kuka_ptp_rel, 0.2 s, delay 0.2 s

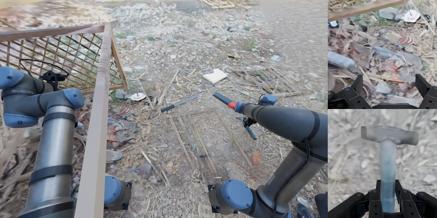R joints -111 -116 -105 -49 90 -32, 500 -634 28, 0 0 -100, 18 -98 0, 26. L joints 109 -114 107 -111 -99 16, 372 532 416, 49 0 -87, 1 -100 1, 87. Camera -102 22 920, 65 3 -76, 3 -100 -1

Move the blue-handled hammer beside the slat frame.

R: PTP_REL {A1 0.04, A2 1.30, A3 0.70, A4 -2.02, A5 -0.07, A6 0.05}
R: GRIP(43.5)
